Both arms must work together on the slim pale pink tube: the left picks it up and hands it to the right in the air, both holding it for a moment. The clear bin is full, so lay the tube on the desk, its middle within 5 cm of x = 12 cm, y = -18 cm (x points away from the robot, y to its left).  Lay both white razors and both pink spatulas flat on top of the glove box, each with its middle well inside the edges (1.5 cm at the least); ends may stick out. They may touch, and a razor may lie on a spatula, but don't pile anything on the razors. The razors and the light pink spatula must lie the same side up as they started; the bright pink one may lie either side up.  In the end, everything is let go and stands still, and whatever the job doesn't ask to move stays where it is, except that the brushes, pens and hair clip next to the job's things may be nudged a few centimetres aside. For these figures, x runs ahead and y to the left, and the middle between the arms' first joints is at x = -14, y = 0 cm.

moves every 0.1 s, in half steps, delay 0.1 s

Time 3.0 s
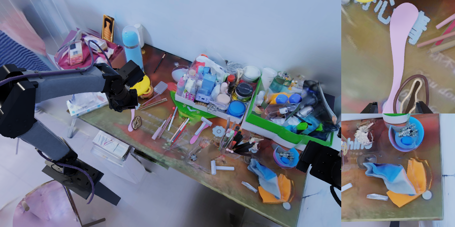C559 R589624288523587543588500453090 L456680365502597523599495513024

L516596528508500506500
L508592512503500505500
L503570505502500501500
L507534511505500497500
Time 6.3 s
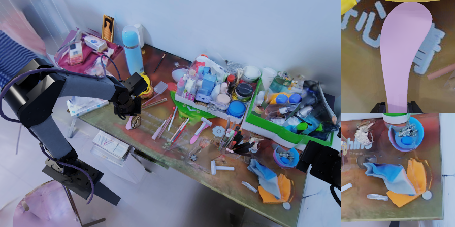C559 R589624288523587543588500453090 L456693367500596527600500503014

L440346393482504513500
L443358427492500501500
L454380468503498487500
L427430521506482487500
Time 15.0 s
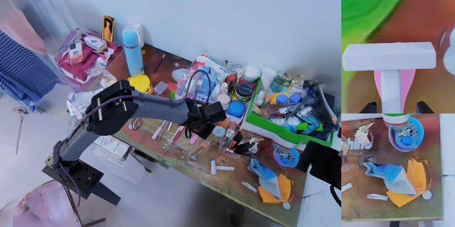C559 R589624288523587543588500453090 L532697350526591531578499437026

hold
L496500502499500502493
L494500501499498502493
L494500501499500502487
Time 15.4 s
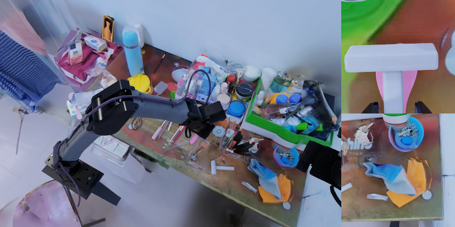C559 R589624288523587543588500453090 L532697350526591532578500437021

L496498499499500502489
L501476498500500497491
L506450499501500493492
L495412493501500496495
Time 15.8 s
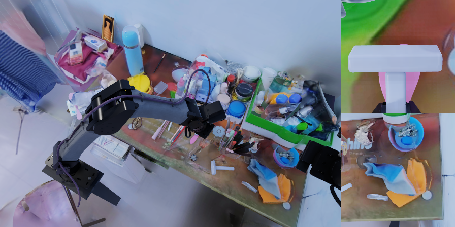C559 R589624288523587543588500453090 L532697350526591532578500437012

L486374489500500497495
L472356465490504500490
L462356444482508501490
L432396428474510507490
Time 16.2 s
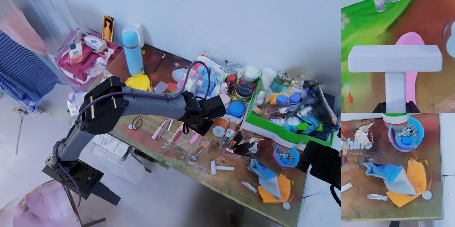C559 R589624288523587543588500453090 L528686349523593530578501437012

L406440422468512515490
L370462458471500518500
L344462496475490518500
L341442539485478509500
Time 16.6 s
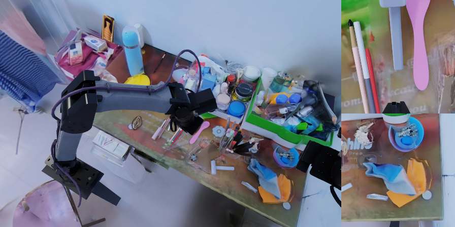C559 R589624288523587543588500453090 L517677342519596520576499435000

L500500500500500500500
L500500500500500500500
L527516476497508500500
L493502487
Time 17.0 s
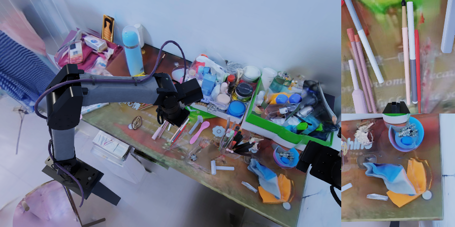C559 R589624288523587543588500453090 L504676346512598518580502440000

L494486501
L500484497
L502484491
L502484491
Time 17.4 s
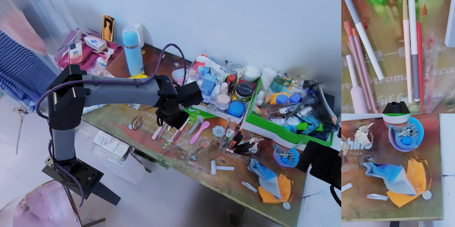C559 R589624288523587543588500453090 L503678347510598518580503440000

L532478495501508486525
L564472500504516475525
L594468504508520471518
L616462508510522465500
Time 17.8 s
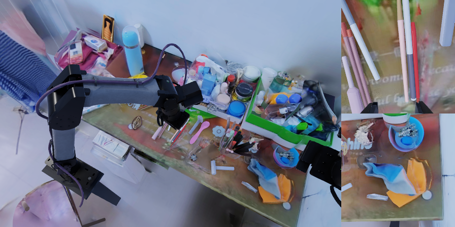C559 R589624288523587543588500453090 L505677346513598517578500438024

L596486505507516475500
L562520496503512487500
L531534494500506497500
L519528495
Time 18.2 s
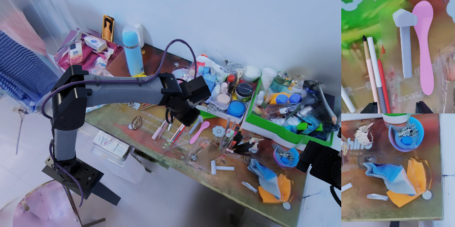C559 R589624288523587543588500453090 L516672348526595519574493433025

L517518495
L515518494
L512518494
L512518494
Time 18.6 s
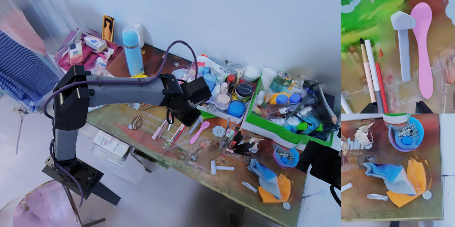C559 R589624288523587543588500453090 L517674348527594519573493433025

L509516495
L507512495
L502506497
hold
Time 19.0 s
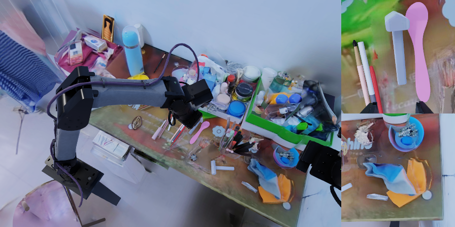C559 R589624288523587543588500453090 L518676347527594519573493432025

hold
hold
L531490522522494482531
L563476545544488464531
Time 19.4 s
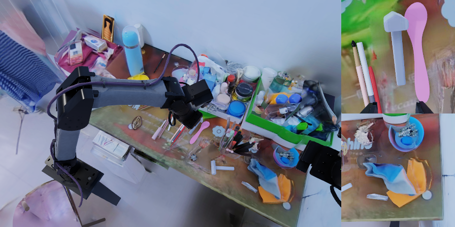C559 R589624288523587543588500453090 L518676347528594519573493432031

L559480535563482450517
L551472520571476439500
L512472494569474440500
L494456482563474437500
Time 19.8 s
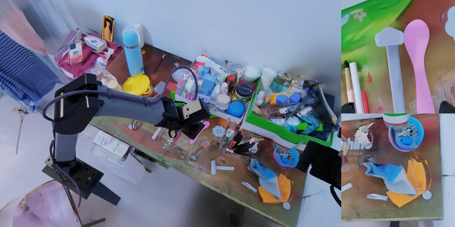C559 R589624288523587543588500453090 L520685346537584541573501431055

L484448488547480448500
L482450493532484459500
L500444510519486467500
L508444519512486472500
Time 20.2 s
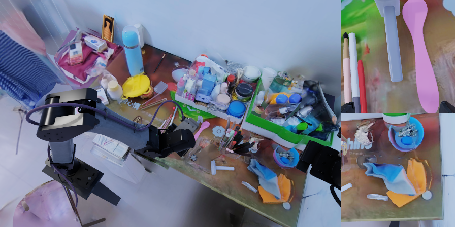C559 R589624288523587543588500453090 L514689338546569556574506433055

L515446520509488476500
L512450517508490481500
L508456516505490484500
L506458515504490485500
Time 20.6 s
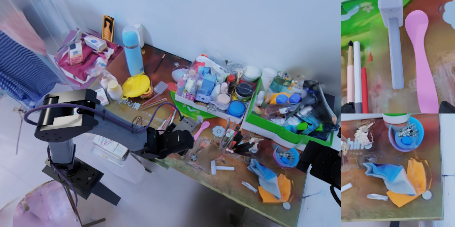C559 R589624288523587543588500453090 L515687339548565559575504434055

L506464512504492488500
L504478508503494492500
L502492504
hold
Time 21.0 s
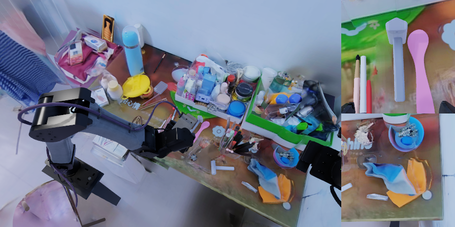C559 R589624288523587543588500453090 L515682340550561562578500437055

hold
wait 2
L502510501494504508500
L502520504488506516500
L515524517481506521500
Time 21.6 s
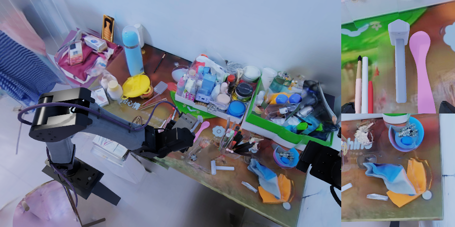C559 R589624288523587543588500453090 L515681341549561562578500438055

L522532530474504526500
L529546541472502529500
L529562544469504532500
L526570541469504532500
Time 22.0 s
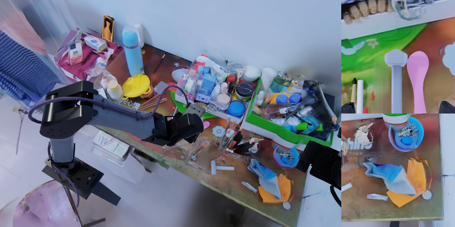C559 R589624288523587543588500453090 L522680348546567558580498440055

L527570540472504529500
L520560529478504524500
L517552521483504518500
L502546504488506516500
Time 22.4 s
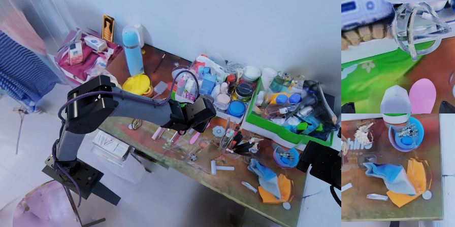C559 R589624288523587543588500453090 L529684357540575553581497442055

L495540496489506514500
L492538491492506514500
L492534491493506512500
L492534494494506511500
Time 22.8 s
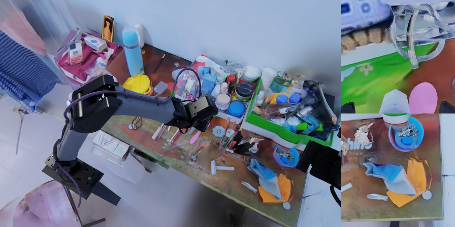C559 R589624288523587543588500453090 L530685358538577551581498442055

L492534494494506511500
L494530495495506509500
L495520496495504506500
L498506499
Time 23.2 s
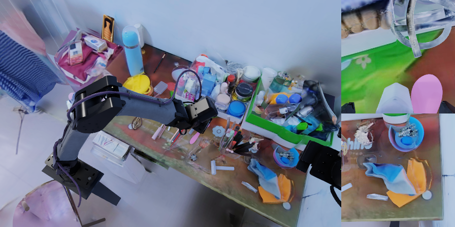C559 R589624288523587543588500453090 L529689357536580548580500440055

hold
L503496502
L502496501
hold
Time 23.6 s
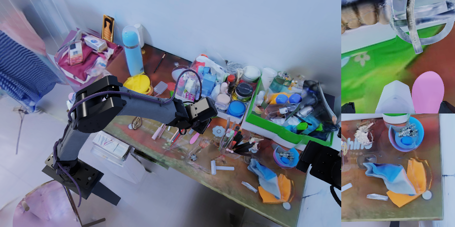C559 R589624288523587543588500453090 L529690357536581547580500439055

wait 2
L504496498
L508496496
L516494490
L524496483
L526500477
L525504472
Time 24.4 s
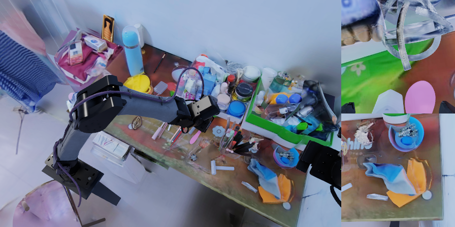C559 R589624288523587543588500453090 L532687357537580547580499439055

L521506468
L517504470
L510506477
L505506484503494502500
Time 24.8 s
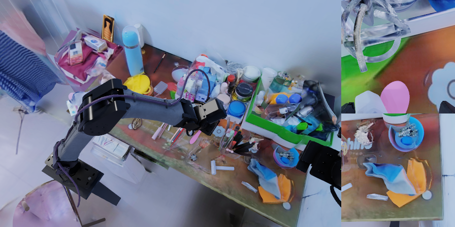C559 R589624288523587543588500453090 L536687354538580546579498438055

L500490487503494500500
L497472488504496498500
L480458477500500503500
L465442467496506505500
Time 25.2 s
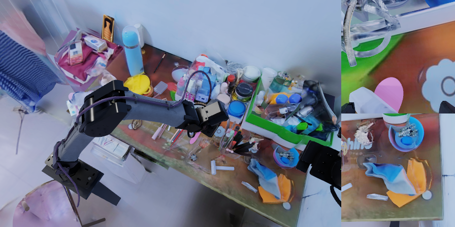C559 R589624288523587543588500453090 L537687352536581546579499439055

L429442448477532523500
L396452432457558538500
L401464439457554535500
L412480456465540528500
